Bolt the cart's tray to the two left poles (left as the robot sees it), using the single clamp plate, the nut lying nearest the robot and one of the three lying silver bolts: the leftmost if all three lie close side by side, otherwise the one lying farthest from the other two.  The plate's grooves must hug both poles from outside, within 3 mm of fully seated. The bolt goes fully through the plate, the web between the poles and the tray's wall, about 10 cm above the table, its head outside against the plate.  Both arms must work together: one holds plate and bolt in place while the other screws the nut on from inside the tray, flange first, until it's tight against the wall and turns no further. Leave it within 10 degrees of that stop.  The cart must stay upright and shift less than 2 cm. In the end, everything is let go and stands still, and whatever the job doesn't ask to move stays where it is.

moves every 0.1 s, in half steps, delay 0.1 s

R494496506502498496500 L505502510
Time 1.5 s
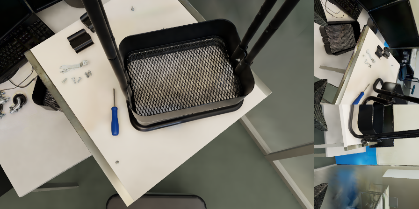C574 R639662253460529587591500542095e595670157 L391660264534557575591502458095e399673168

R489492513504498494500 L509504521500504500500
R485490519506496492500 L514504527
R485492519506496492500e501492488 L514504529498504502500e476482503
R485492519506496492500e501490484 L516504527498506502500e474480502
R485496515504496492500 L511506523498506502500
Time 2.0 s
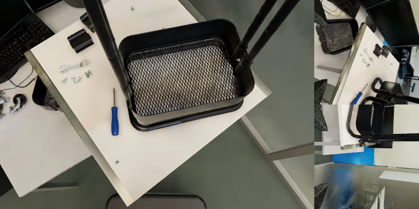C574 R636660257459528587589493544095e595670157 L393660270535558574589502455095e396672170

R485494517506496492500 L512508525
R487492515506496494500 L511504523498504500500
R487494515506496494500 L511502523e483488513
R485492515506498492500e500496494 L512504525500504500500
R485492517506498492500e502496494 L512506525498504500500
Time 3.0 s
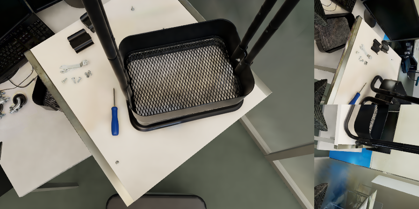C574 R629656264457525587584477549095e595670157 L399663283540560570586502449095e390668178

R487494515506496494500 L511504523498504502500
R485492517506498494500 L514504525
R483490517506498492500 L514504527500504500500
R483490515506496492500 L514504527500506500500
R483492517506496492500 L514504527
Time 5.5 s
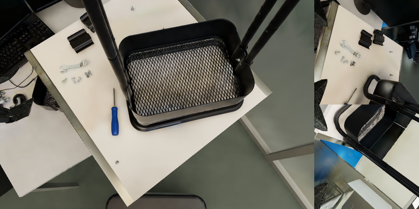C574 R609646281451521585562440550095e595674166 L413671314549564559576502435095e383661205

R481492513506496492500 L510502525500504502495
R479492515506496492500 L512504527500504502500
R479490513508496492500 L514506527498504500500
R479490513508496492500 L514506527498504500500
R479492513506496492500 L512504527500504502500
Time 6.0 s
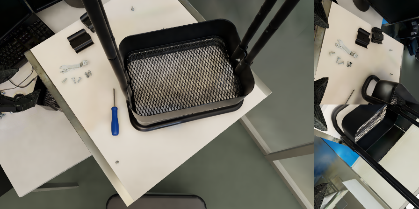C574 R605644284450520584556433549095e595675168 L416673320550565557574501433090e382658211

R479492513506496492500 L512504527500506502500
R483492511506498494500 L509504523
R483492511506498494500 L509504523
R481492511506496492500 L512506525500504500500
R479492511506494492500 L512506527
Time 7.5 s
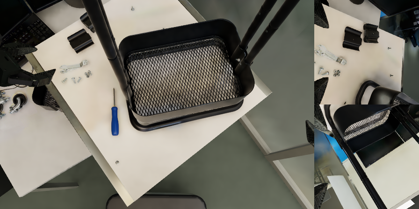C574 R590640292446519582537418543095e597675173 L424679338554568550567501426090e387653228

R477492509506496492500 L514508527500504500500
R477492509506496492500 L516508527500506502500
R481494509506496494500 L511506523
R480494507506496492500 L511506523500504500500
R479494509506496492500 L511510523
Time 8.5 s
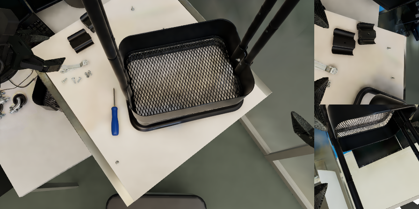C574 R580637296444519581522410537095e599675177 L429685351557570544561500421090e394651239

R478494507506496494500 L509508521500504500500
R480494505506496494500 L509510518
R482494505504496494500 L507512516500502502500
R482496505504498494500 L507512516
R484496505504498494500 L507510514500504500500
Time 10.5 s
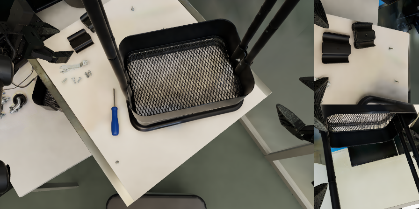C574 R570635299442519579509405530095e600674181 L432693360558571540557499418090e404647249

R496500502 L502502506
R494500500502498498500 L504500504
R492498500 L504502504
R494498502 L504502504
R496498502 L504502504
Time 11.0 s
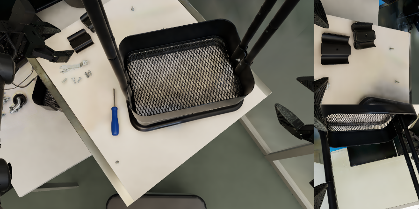C574 R569635299441519579508405529095e600674181 L432693360558571540556500417090e405646250

L502500504
L502500504
hold
hold
hold
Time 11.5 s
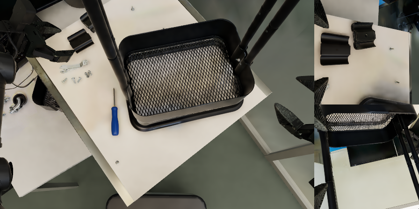C574 R569635300441519579508405529095e601674181 L433693361558571540556500417090e406646251

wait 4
L504508504
L508516508
L511518509
L509516510
L506512508
L506512506
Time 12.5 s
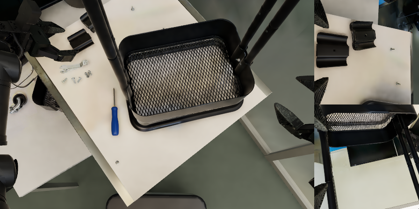C574 R569635300441519579508405529095e601674181 L435697363558571540556500417090e408646253

L506512506
L506512506
L504510506
L504508506
L502506504
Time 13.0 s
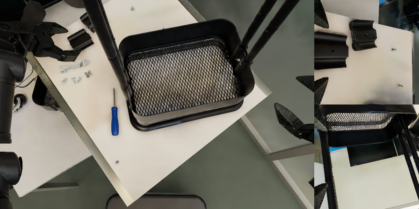C574 R569635300441519579508405529095e601674181 L436700365558571540556500417090e411645254

L504506504
L502506504
L504506504
L502504504500498500500
L502504502
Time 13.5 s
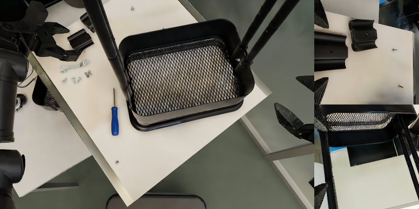C574 R569635300441519579508405529095e601674181 L437701366558571540557500418090e412645255

L502504500
L504506500
L504508502
L502506502
L500504502
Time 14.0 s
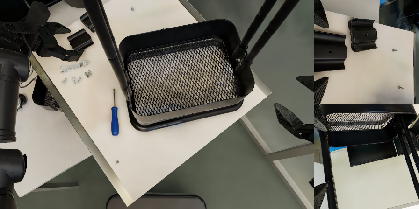C574 R569635300441519579508405529095e601674181 L437702366558571540557500418090e413645256

L502504502
L502504502
L502504502
L502504502
L502504502
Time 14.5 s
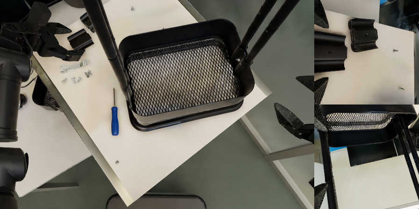C574 R569635300441519579508405529095e601674181 L438703366558571540557500418090e414644256

hold
L500500502500498500492
L500500502500498500492
L500500500500500500484
L498502498500500498484
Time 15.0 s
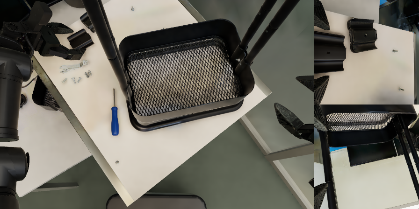C574 R569635300441519579508405529095e601674181 L438703367557571541557500418081e415644257

L500500498500500498484
L500500500500500500484
L500502500500500500484
L500502500500500500492
L500500500500500500492
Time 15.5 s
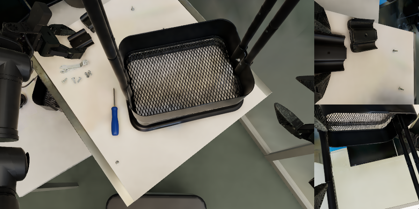C574 R569635300441519579508405529095e601674182 L438703367558571541557500418074e414645256

L500500500500500500492
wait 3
R490500503504498496500 L500488498
R480498505506496492500 L500476494
R476498503506496492500 L500468494
R476496503506496492500 L502468496
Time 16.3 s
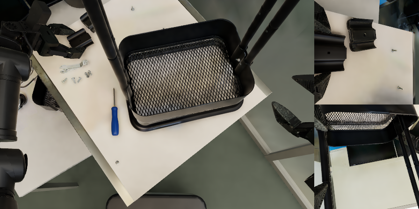C574 R566635301441519578504404526095e601674183 L438700366558571540557500418074e413645255

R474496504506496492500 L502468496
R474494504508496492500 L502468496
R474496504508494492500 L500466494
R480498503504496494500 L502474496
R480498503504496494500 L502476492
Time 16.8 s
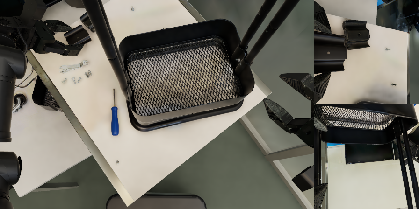C574 R560634302440519577496402522095e602673185 L438693365558571541557500418074e409645254

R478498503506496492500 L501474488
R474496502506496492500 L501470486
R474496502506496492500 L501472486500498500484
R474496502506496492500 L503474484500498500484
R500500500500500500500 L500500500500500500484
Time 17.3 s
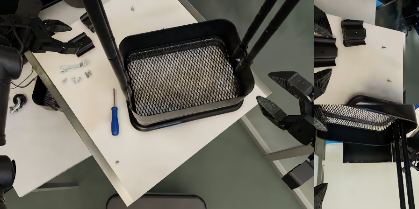C574 R555633303439520577489402517095e603673187 L439687361557571541558500419056e407646252

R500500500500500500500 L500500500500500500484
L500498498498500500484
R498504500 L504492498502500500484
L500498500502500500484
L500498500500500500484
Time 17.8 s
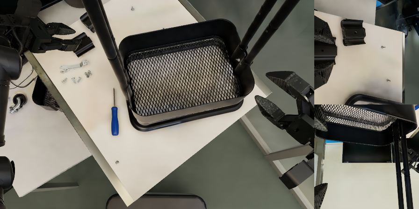C574 R555633303439520577489402517095e603673187 L439687361557571541558500419032e406646251

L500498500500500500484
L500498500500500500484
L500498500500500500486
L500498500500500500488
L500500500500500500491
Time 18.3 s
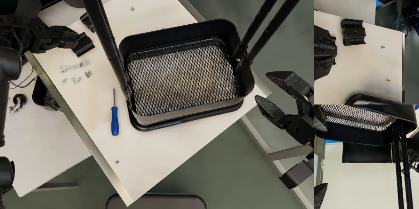C574 R555633302439520577489402517095e603673187 L439687361557571541558500419008e406646251

L500500500500500500493
hold
hold
hold
L500506500500500500540
L498510502500500500540
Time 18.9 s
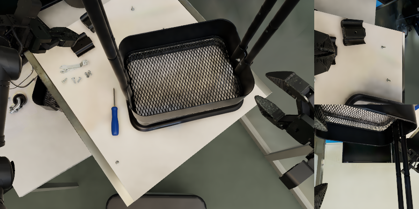C574 R555633302439520577489402517095e603673187 L439687361557571541558500419006e406647251

L498514502500500500540
L500516502500500500540
L502514500500500500540
L500514500500500500540
L500510500500500500526
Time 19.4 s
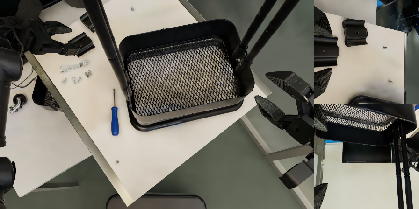C574 R555633302439520577489402517095e603673187 L438690362557571541558500419074e406647251

L500510502500500500513
L500510502
L500510502
L500508500
L502508500
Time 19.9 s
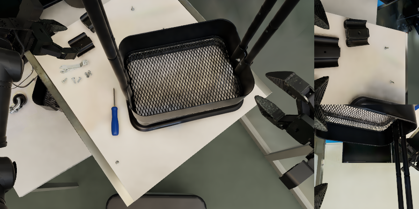C574 R555633302439520577489402517095e603673187 L438692362557571541558500419087e407647251

L500508500
L500508502
L500508502
L502508502
L502506500
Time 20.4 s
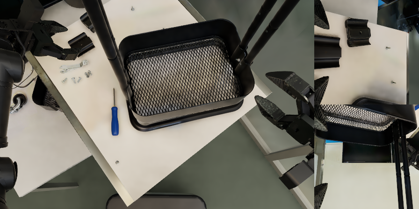C574 R555633302439520577489402517095e603673187 L438693362557571541558500419087e407648251

L500508500
L500508500
L500506502
L500508502
L500506502
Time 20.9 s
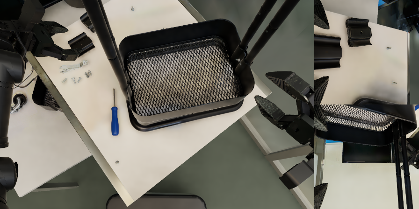C574 R555633302439520577489402517095e603673187 L438694362557571541558500419087e407648251

hold
hold
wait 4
L502508500
L502514500502502500500
L502518500
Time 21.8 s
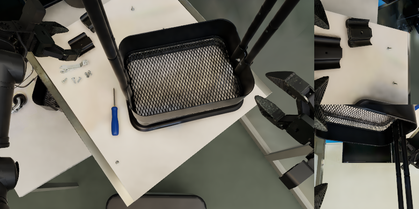C574 R555633302439520577489402517095e603673187 L438696362557571541558501418087e408648251

L500516500
L502514502
L502512502
L502510500
L502508500
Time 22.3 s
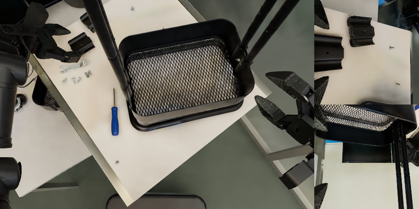C574 R555633302439520577489402517095e603673187 L438699363558571541558501418087e409649251

L500510500
L500510500
L500510500
L502508500
L502508500
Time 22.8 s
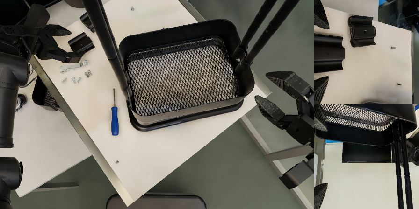C574 R555633302439520577489402517095e603673187 L438700363558570541558501418087e409649251

L502508500
L502508498
L500508498
L500508500
L502506500
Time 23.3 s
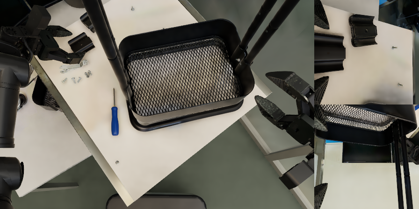C574 R555633302439520577489402517095e603673187 L438702363558571541558501418087e410650251

L502506500
L502506500
L502506500
L500506500
L500506500
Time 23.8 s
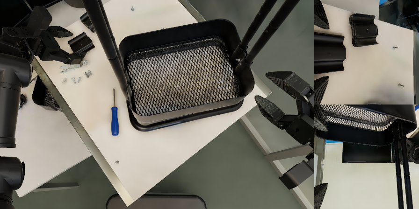C574 R555633302439520577489402517095e603673187 L439703363558570541558501418087e410650252

L500504500498500500460
L502502500500502500460
L502500500500502500460
L500500498500500500460
L500498500500500500460
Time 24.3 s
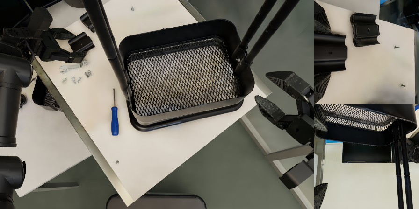C574 R555633302439520577489402517095e603673187 L439704363558571541557500418074e411650252

L500500500500500500460
hold
hold
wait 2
R488498503504498496500 L500492500
R476498503506498492500 L500486500
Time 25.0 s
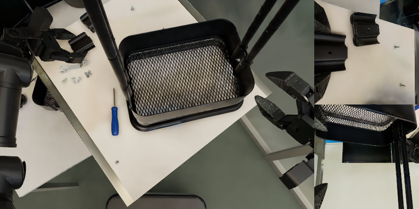C574 R555633303439520577488402516095e603673188 L439704363558571541557500418074e411650252

R468496502508496492500 L500480500
R466494500510494491500 L500480500
R474496500508496494500 L500484502
R478496499506496494500 L498478500
R478496501506496494500 L498470496
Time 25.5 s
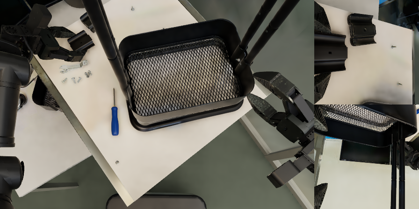C574 R549633303439520576481402510095e603673189 L439700363558571540557500418074e409649252

R476496501506496494500 L498464496
R474496500506498494500 L500466496
R474496500506498494500 L502470494
R474494500506496494500 L502468496
R484496501506496496500 L500476498
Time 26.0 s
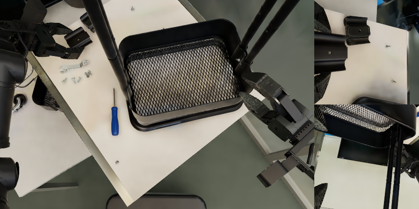C574 R543633304438521576475403506095e603673191 L439693361558571541557500418074e407648251

R480496501508498496500 L500478494
R474498502508498494500 L499474488
R466496498510498491500 L501472484
R468496498510498491500 L501474484
R466496496510496493500 L501474484
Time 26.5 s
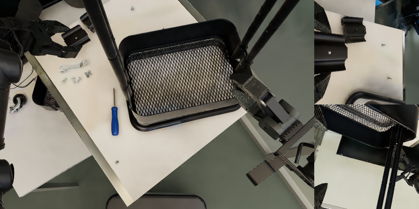C574 R538633304439520577468405499095e602673193 L439686359558571541557500418074e404648249

R466496498510498491500 L501474486
R474496498506498494500 L499482490
R474496498506498496500 L501484486
R474498500508498494500 L501482482500498500490
R468498496510496493500 L501478480
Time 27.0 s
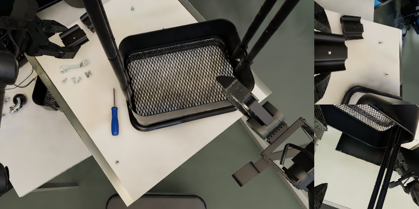C574 R531633304439519577462408493095e601674195 L440681355557571541558500418074e402648247

R468498496512498491500 L501478480
R466498496510498491500 L501478478
R464496496510496493500 L501478478500498500490
R476496497508498496500 L501486486
R476498495506498496500 L501486484
